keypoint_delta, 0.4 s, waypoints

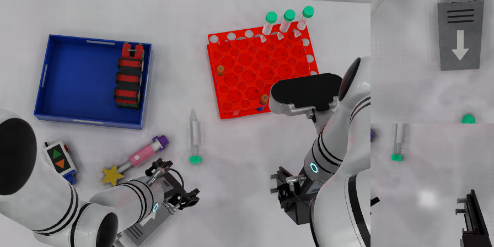R 181 758 81, -3 97 -23, 98 7 19, 31. L -10 839 129, 34 89 30, -69 2 73, 63. Camera 932, 0 96 27, 100 0 0

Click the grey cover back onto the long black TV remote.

R500500500531502506470498494 L455508450444521459455523457
